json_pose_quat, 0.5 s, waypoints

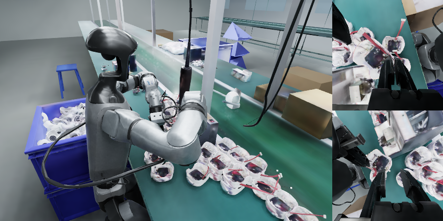R 223 -91 162, 10 50 -86, 89 -43 -14, 32. L 152 -36 120, -6 -56 -83, -97 23 -9, 5. Camera -50 -572 583, 34 80 -50, 92 -39 0
{"right": {"position": [0.223, -0.091, 0.162], "rotation": [0.195, -0.825, -0.499, -0.179], "gripper": 0.032}, "left": {"position": [0.152, -0.036, 0.120], "rotation": [0.202, 0.580, -0.759, 0.215], "gripper": 0.005}}

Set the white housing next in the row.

{"right": {"position": [0.224, -0.065, 0.118], "rotation": [0.200, -0.823, -0.497, -0.186]}, "left": {"gripper": 0.000}}
